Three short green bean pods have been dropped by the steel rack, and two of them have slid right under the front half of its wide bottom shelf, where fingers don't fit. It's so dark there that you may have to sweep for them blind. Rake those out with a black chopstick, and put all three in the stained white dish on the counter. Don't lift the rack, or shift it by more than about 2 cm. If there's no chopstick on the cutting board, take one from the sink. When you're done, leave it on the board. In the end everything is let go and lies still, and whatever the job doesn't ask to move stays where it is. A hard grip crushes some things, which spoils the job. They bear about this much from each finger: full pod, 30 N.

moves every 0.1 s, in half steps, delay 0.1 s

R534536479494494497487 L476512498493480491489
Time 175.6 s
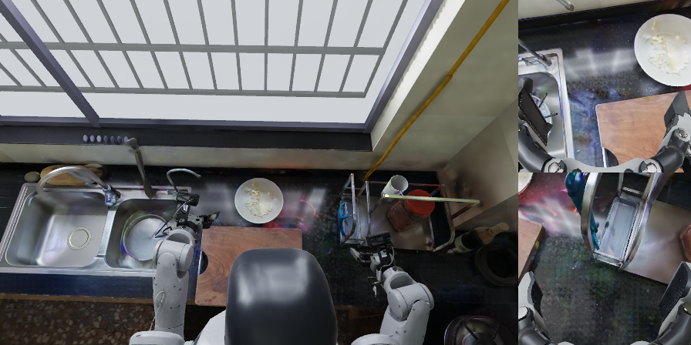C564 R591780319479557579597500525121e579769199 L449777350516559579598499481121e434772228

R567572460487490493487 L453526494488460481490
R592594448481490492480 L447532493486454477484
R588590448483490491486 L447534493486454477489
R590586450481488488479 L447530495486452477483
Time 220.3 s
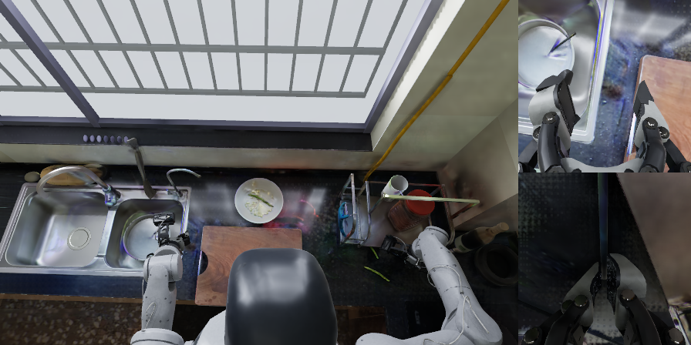C564 R645832312505600497554500584005e631729247 L425797332492577564599500512059e425768215

R468500499496522496500
R462500499493520495500
R464500501493514495500
R470500505496510496500
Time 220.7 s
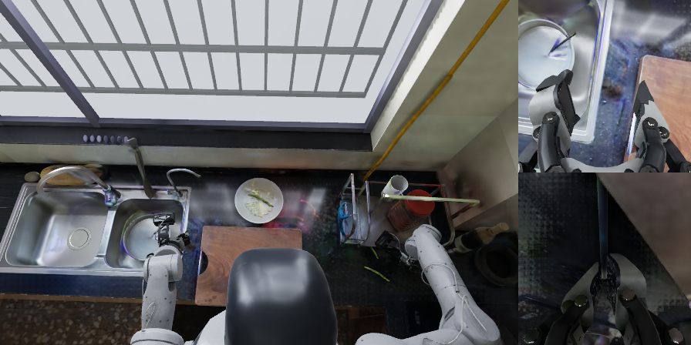C564 R640832311509599492567500574005e630730248 L425797332492577564599500512059e425768215

R480500504498506498500
R486500503498502498500
R490500503
R490500503
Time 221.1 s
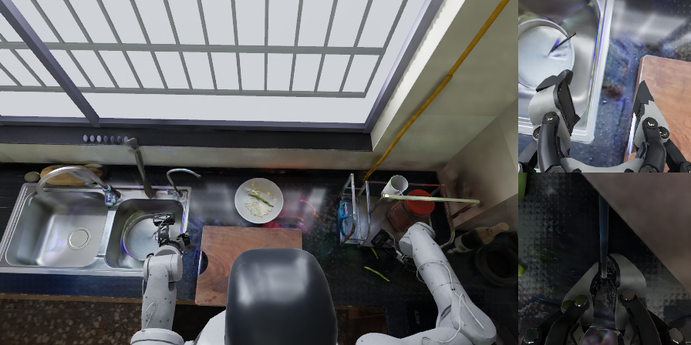C564 R638832311511599489570500571005e629731249 L425797332492577564599500512059e425768215

R492500501
R492500501
R494500501
R496500500
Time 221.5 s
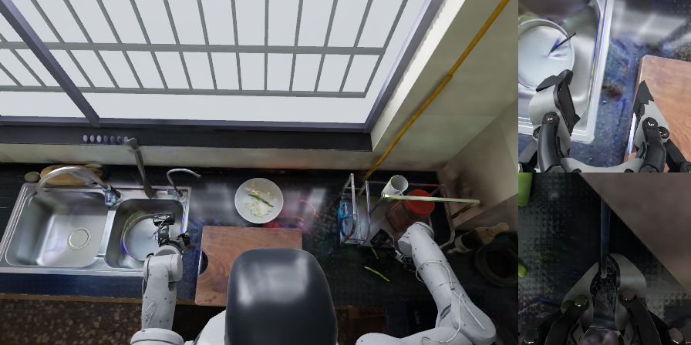C564 R637832312511599489570500571005e629731249 L425797332492577564599500512059e425768215

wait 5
R498500504500494500500
R499500508498488500500
R499500510498480500500
R501502508500478500500
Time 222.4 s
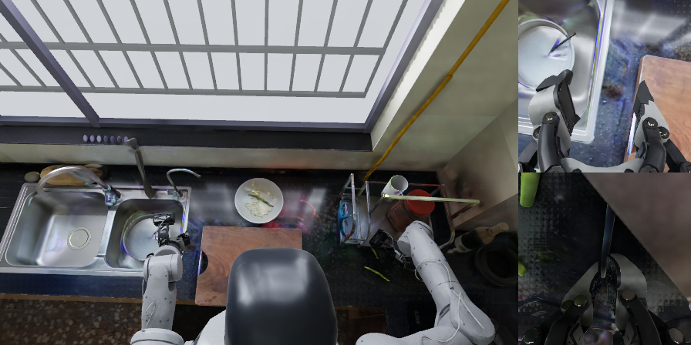C564 R637832312512599489565501576006e629731250 L425797332492577564599500512059e425768215

R504502498500480500507
R505500488500482500500
R512500473500492498500
R519502462
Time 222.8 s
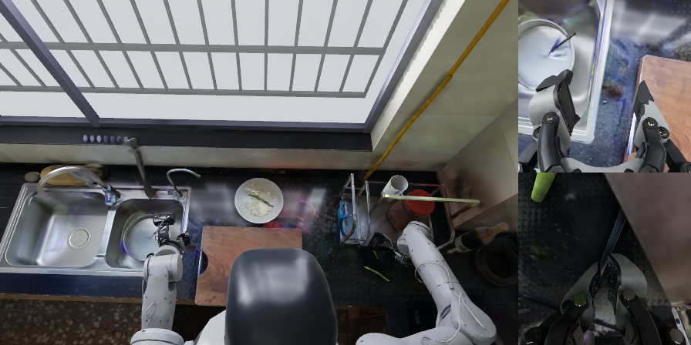C564 R637832313512599492555500584005e630730249 L425797332492577564599500512059e425768215

R522502456496504498500
R524502456496508496507
R523504460498508496500
R519504462498508498500
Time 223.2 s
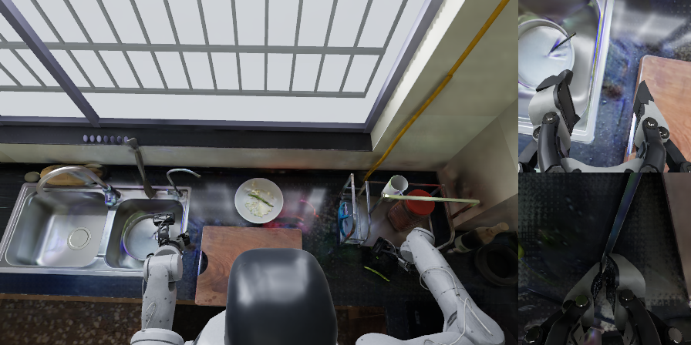C564 R639831307513599491557500582002e632728245 L425797332492577564599500512059e425768215

R514504473496504498507
R511502483
R507502489
R507502491498502498507
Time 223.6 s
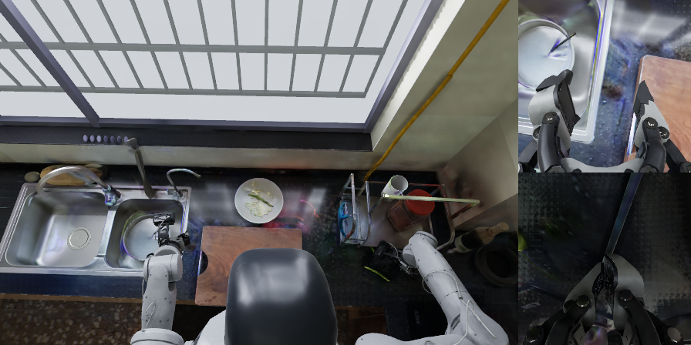C564 R640831304513599490559500581000e632726244 L425797332492577564599500512059e425768215

R507502491
R507502493
R507502493
R508502495
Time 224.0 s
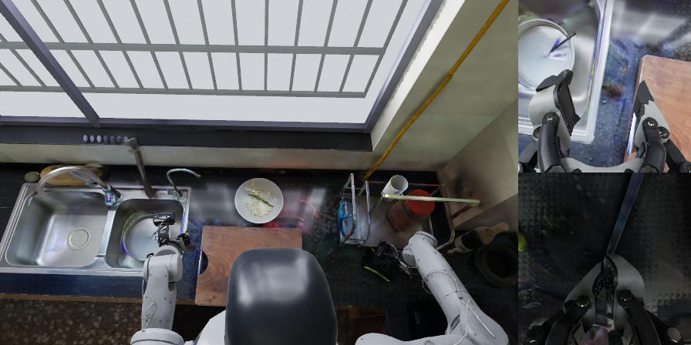C564 R640832303513599490559501581000e632726243 L425797332492577564599500512059e425768215

R506502495
R504500496
R504500498
R502498504
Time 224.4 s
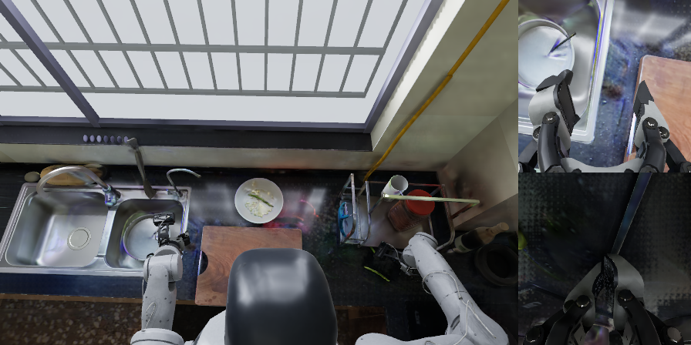C564 R641832302513598489560501580000e632726243 L425797332492577564599500512059e425768215

R500498504
R498498504
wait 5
R500492500500498500504
R500482500
